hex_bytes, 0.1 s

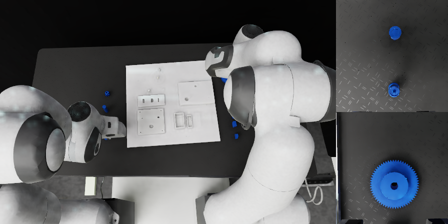R 257 979 537, -1 100 0, 100 1 7, 47. L -273 995 269, 0 100 -1, 100 1 7, 33. Camera 1057, -1 94 35, 100 1 0

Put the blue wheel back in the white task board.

7FF7FE80780080080060680080080080080080092E
